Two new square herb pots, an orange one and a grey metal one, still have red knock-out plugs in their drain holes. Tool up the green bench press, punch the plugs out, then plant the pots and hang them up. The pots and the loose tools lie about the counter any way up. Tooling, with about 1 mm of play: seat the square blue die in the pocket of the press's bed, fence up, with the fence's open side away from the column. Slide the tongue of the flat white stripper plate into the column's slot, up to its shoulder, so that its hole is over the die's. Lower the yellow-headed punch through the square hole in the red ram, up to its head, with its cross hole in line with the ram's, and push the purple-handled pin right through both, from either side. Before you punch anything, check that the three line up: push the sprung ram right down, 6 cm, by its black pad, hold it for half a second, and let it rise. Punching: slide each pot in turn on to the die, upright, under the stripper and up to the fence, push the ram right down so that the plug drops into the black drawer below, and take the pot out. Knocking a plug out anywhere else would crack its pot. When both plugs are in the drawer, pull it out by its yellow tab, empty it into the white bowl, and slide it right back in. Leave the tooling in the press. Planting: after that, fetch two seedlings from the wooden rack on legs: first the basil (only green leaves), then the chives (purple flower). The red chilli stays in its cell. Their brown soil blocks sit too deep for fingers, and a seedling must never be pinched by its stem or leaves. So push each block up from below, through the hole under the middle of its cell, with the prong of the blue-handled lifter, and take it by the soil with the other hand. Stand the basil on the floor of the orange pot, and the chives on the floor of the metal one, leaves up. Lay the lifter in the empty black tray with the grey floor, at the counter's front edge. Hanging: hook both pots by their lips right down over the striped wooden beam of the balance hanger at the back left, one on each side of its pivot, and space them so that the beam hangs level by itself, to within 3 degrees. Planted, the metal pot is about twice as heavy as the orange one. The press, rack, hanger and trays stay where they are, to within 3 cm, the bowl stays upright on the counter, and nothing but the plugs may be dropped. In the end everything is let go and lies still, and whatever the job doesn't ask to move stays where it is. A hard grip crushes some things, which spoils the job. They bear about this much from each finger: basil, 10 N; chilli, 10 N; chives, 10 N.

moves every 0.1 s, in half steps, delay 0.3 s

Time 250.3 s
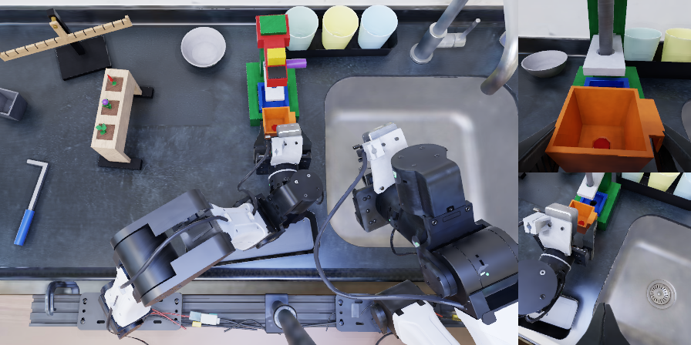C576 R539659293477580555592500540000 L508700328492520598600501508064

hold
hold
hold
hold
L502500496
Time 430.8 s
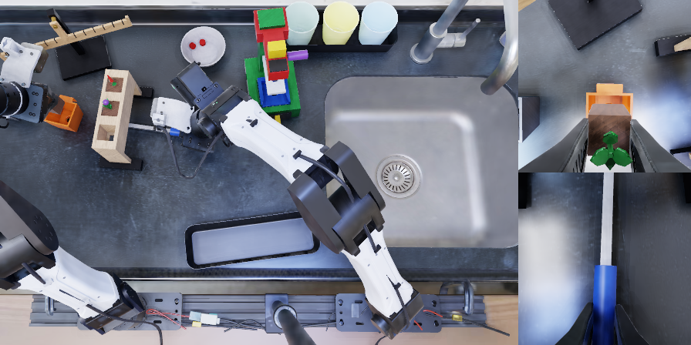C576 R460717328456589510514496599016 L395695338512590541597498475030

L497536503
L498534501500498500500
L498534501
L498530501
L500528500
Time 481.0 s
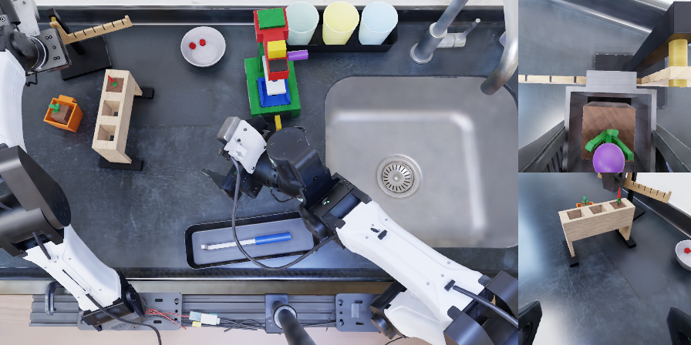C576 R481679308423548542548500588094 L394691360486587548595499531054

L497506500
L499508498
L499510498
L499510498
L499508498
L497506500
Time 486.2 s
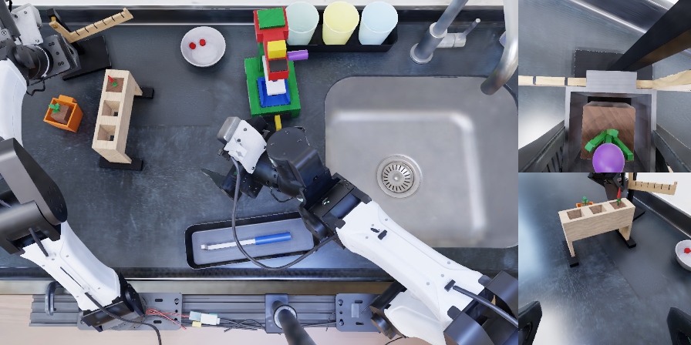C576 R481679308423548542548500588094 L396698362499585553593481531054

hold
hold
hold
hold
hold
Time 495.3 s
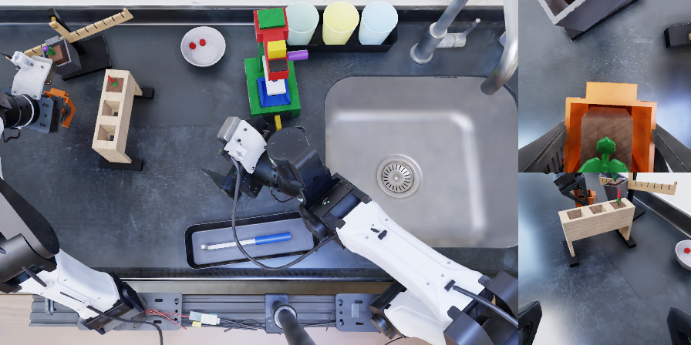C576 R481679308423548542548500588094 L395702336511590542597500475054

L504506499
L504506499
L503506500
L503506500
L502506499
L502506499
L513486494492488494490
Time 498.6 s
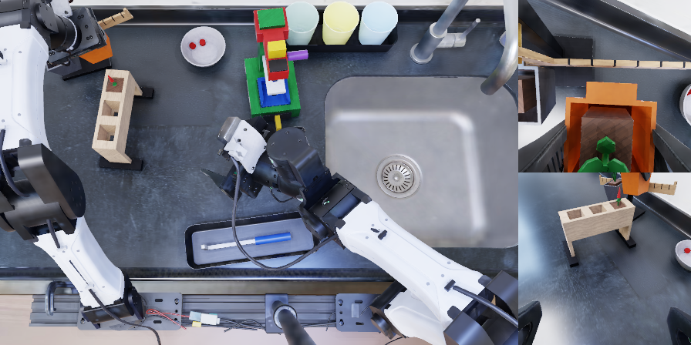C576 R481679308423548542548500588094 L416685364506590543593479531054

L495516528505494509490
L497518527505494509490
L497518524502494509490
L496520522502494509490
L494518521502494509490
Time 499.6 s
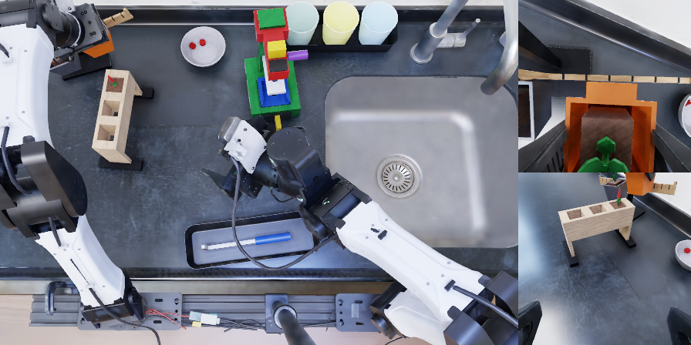C576 R481679308423548542548500588094 L417687368503589546593481531054

L497492503
L498492501
L498492501
L498492501
L498492501
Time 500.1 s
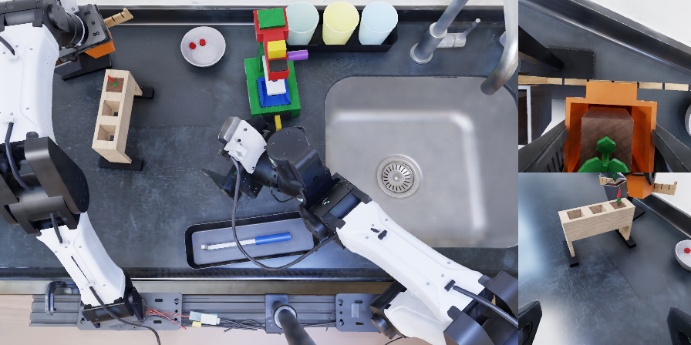C576 R481679308423548542548500588094 L416688368501589546593482533054

L500492503
L500494503
L500494500
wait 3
L500502500
L500504503503500500490
L498504501
L500506503
L498508501
L500510500
L500512497
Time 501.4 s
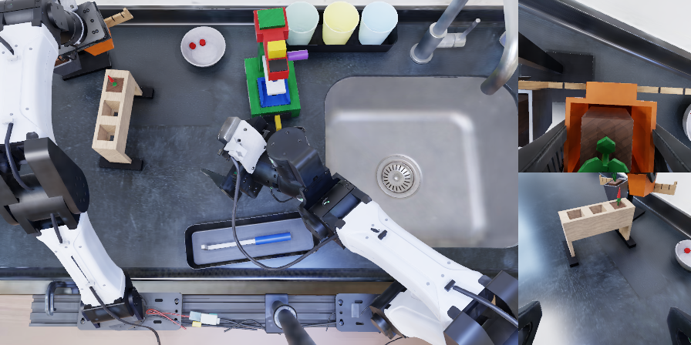C576 R481679308423548542548500588094 L416687369500588547593482532054

L500512497
L500514497
L500512497
L500514497
L500512497
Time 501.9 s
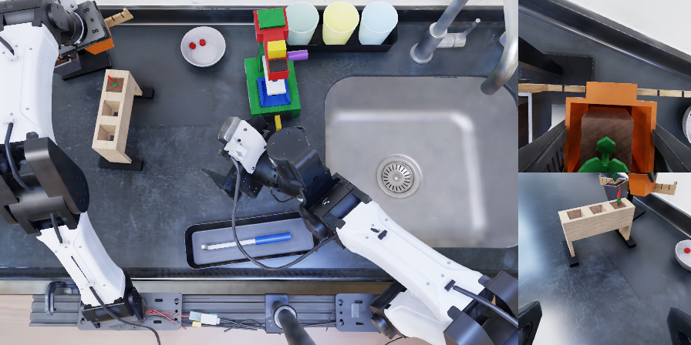C576 R481679308423548542548500588094 L416687370500588548593482532054

L500506500
hold
hold
L502504499
L502506499
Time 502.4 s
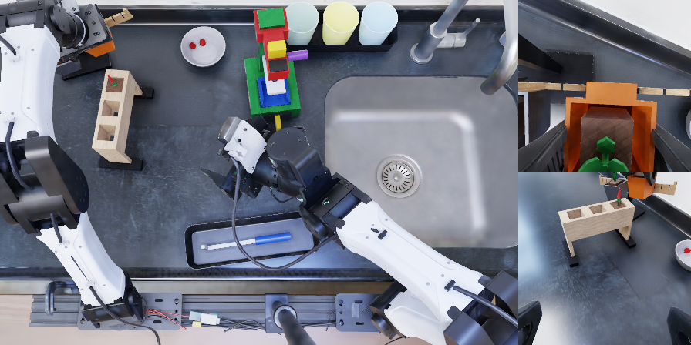C576 R481679308423548542548500588094 L416689369500588547593482532054

L502504499
hold
L501498502
hold
L501500502
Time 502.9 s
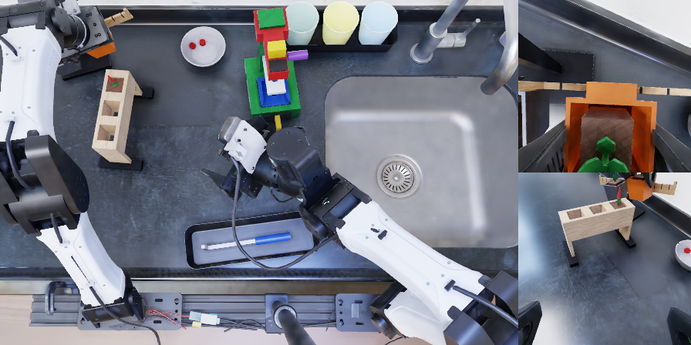C576 R481679308423548542548500588094 L416690369500588547593482533054

hold
L501500502
hold
L503502500
hold
L503502500
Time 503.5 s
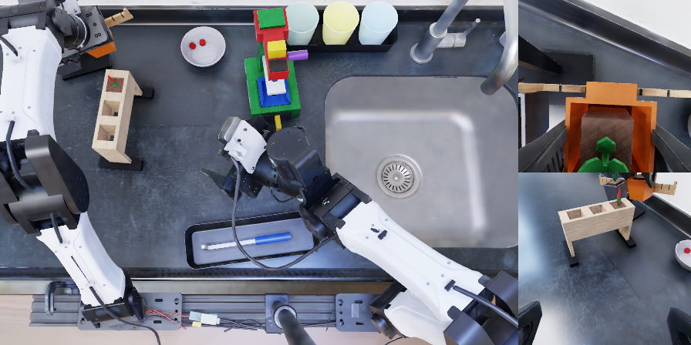C576 R481679308423548542548500588094 L416690370500588548593482532054

hold
L503502500
hold
L503502500
L504500502
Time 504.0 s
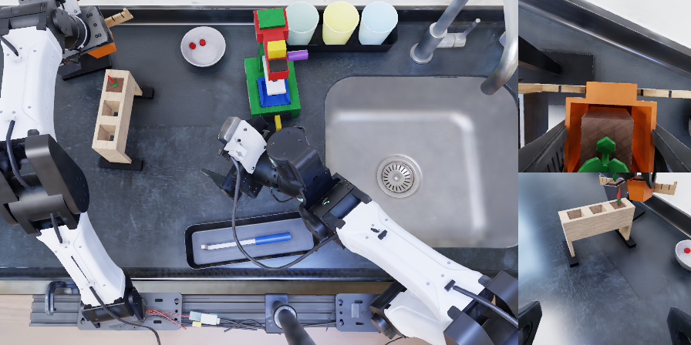C576 R481679308423548542548500588094 L416690370500588548593482532054

hold
L504502502
L504502502
L503502500
hold
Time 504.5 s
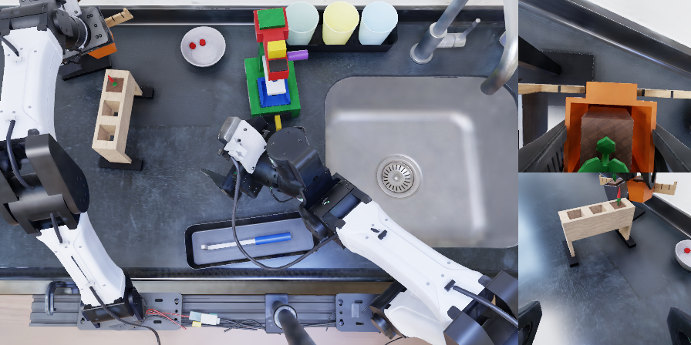C576 R481679308423548542548500588094 L416691370500588548593482532054

L503502500
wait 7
L501496504503500500490
L501492510507498502490
L501488510508498503490
L502484506510498505490
L498490504505500509490
L494494502503500513490
L490492501500500516490
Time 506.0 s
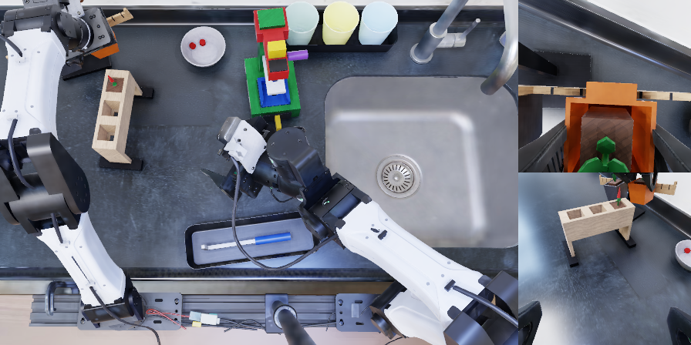C576 R481679308423548542548500588094 L417692370500587548593482532054

L490498498497500515490
L489504496496502514490
L489508496495502515490
L489510496495502512490
L486514493492500515490
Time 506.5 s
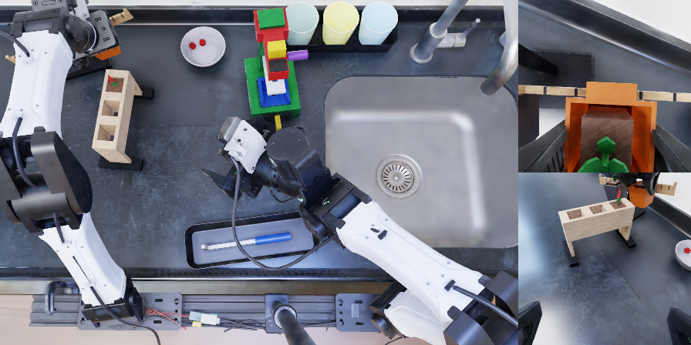C576 R481679308423548542548500588094 L417694370496588548593486533054

L485516492492500518490
L485518492490500519490
L485520492490500519490
L485520492489500515490
L485520492491500511490
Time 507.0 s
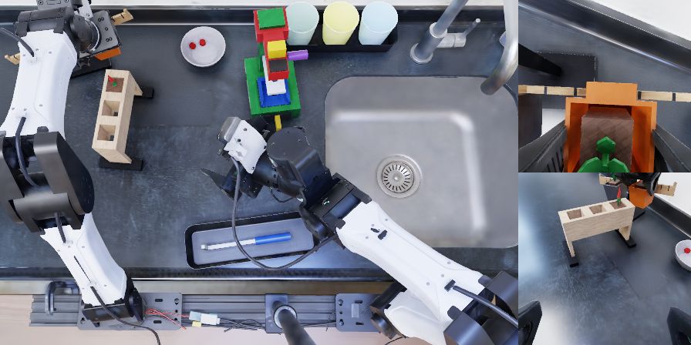C576 R481679308423548542548500588094 L417694370492588547594491533054

L485520492492500509490
L485520492491500508490
L485520492491502508490
L489518494492502507490
L492514494493500504490
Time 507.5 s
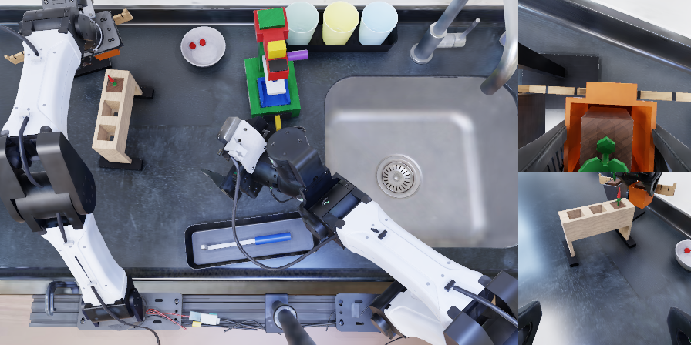C576 R481679308423548542548500588094 L417694370487588546594496533054

L495510494
L499504496
L500500497
L502498496
L502496496
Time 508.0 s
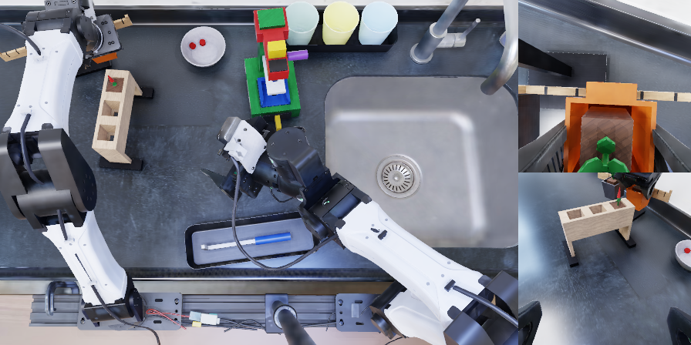C576 R481679308423548542548500588094 L415697370485588544594500533054

L503498497
L504496499
L503498500
hold
hold
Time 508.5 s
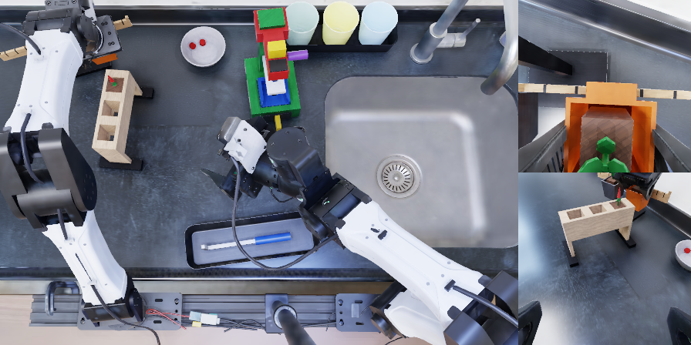C576 R481679308423548542548500588094 L415697369485589543594500533054

hold
L503500500502500499526
L503500500502500499526
L500500500500500500523
hold
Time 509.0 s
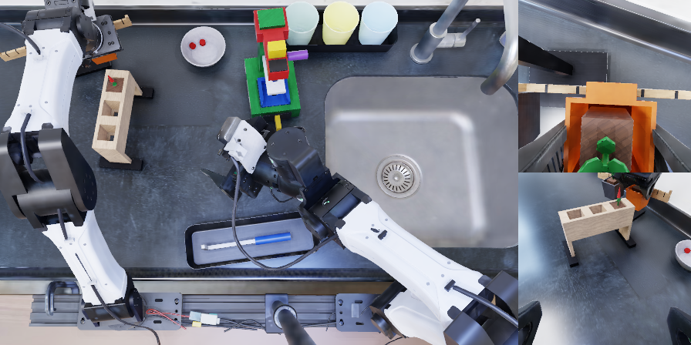C576 R481679308423548542548500588094 L415697369485589543594500533054

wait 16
L502468490503500500500
L506440479
L508420472506498500500
L508400464506498500500
L508390454508498501500
L508390445508498503500
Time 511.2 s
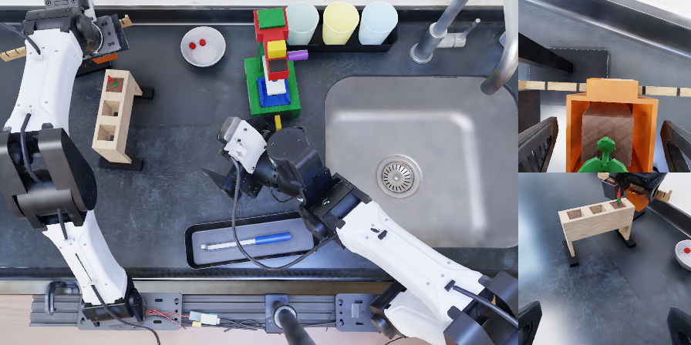C576 R481679308423548542548500588094 L415697369485589542594501533078

L501384441515500505500
L496384437519502507500
L492390430521502509500
L491390431525502510500
L493406424525502510510
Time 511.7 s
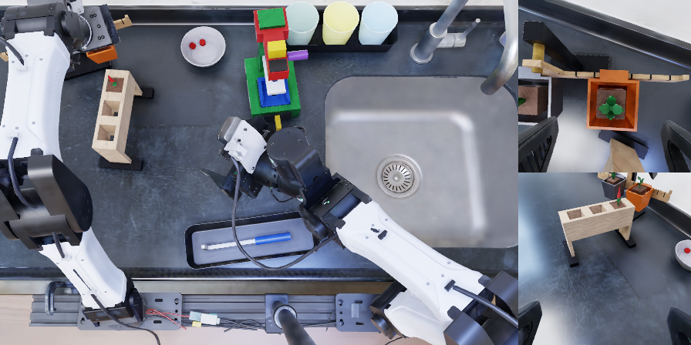C576 R481679308423548542548500588094 L416680364484586549594499533078

L493420419525500510510
L495440430521500509505
L498450433519500510506
L494458439516500510506
L496464437515500508500
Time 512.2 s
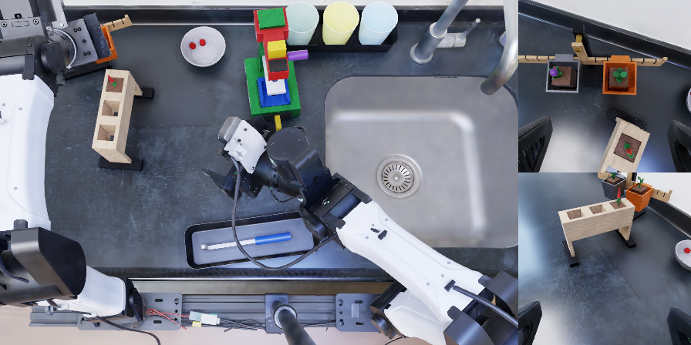C576 R481679308423548542548500588094 L417665350482579559595498532088

L494462444515500508500
L494466463512498508500
L495474470510500505500
L496484471507500505500
L497488466504500505500
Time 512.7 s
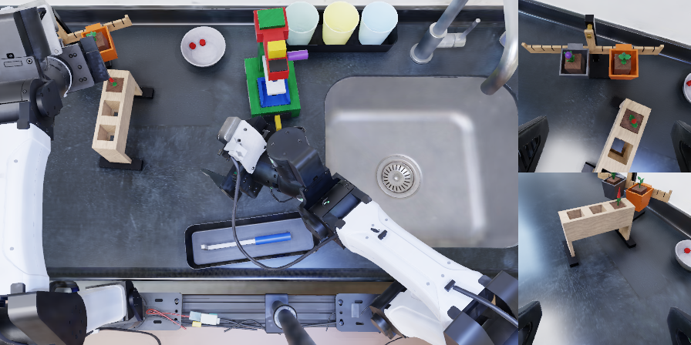C576 R481679308423548542548500588094 L418660339481575564595498531093

L500484466507500505500
L498480467507500505500
L500484466505500503500
L499486469
L499490469
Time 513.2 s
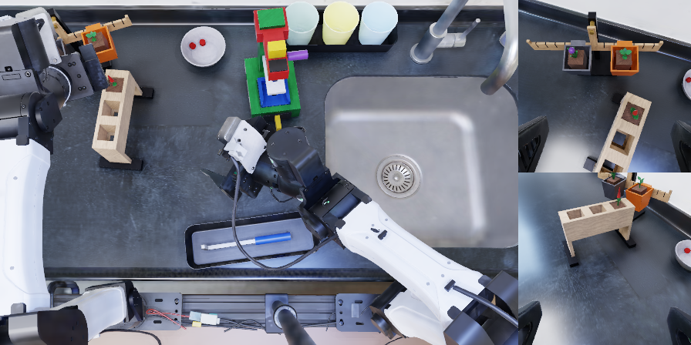C576 R481679308423548542548500588094 L418660336481574565595498531093

L499490474
L497490479
L497492481
L497492481
L497492481
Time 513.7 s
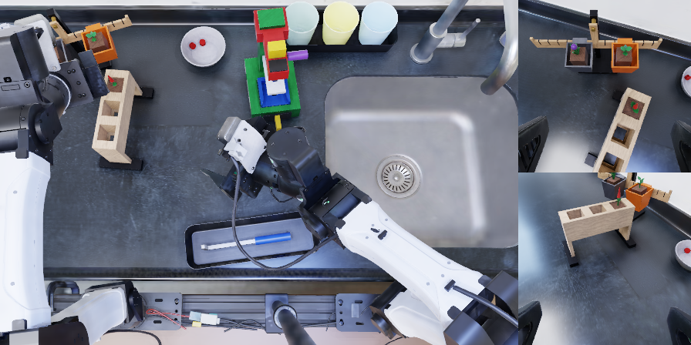C576 R481679308423548542548500588094 L419659333480573566595498530093

L497492481
L497490484
L498492491
L496500495
L497506497
L499506498
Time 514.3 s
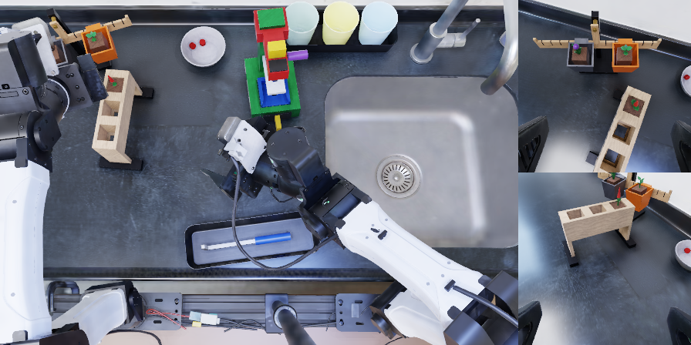C576 R481679308423548542548500588094 L419657332480572567595498530093

hold
hold
hold
hold
hold
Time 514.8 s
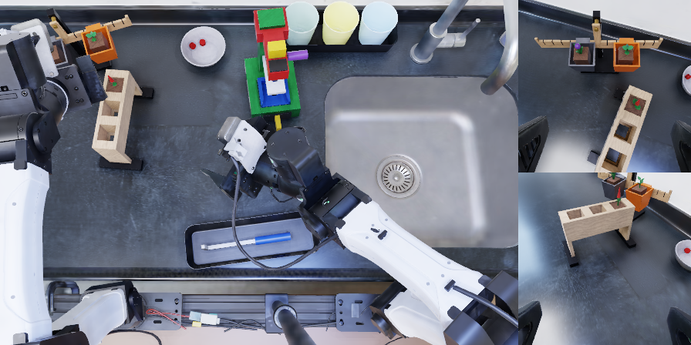C576 R481679308423548542548500588094 L418658331480572567595499530093

hold
hold
hold
hold
hold
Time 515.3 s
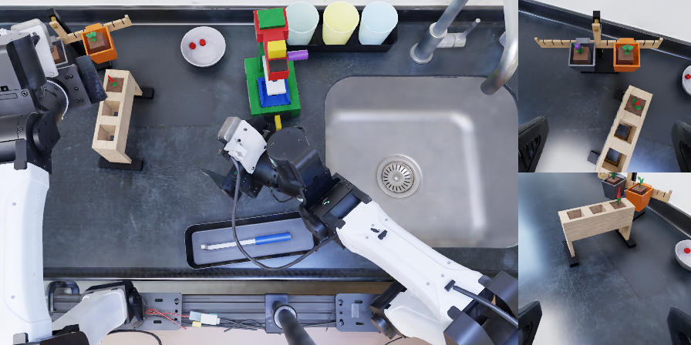C576 R481679308423548542548500588094 L418658331480572567595499530093

hold
hold
hold
hold
hold
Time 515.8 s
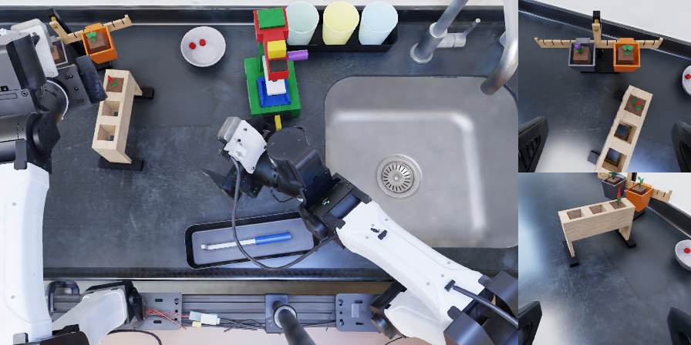C576 R481679308423548542548500588094 L418658331480572567595499530093

done
